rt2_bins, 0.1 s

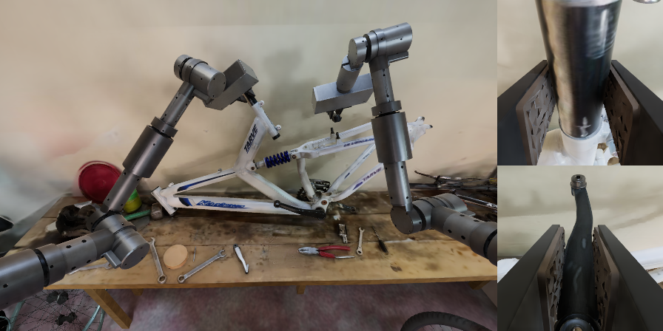R 759 -285 434, 66 -22 -72, -4 -97 25, 14. L 792 3 486, 78 -43 -45, -8 -79 61, 26. Base. Head 0 35. Camera 77 -1 719, 81 0 -59, 0 -100 -1

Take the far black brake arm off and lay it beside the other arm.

0 109 130 135 130 127 131 255 131 128 127 128 128 128 255 128 128 128 128 128
